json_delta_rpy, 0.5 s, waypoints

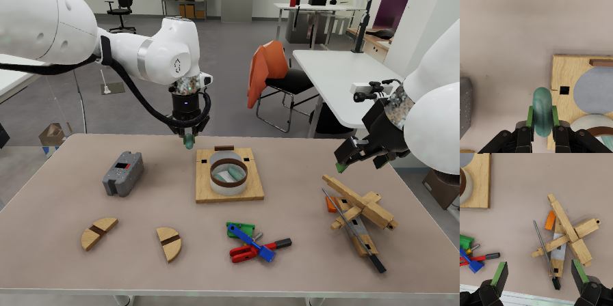R 338 -294 212, 34 6 -94, 17 -99 -1, 82. L 585 111 108, 0 0 -100, 17 -99 0, 25. Camera -78 -1 563, 79 -2 -61, -1 -100 3

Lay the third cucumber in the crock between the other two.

{"right": {"position": {"x": 0.0, "y": 0.0, "z": 0.1}}, "left": {"position": {"x": -94.7, "y": -114.0, "z": 1.6}, "rotation": {"roll": 0.1, "pitch": 0.0, "yaw": 23.4}, "grip": 0.00}}
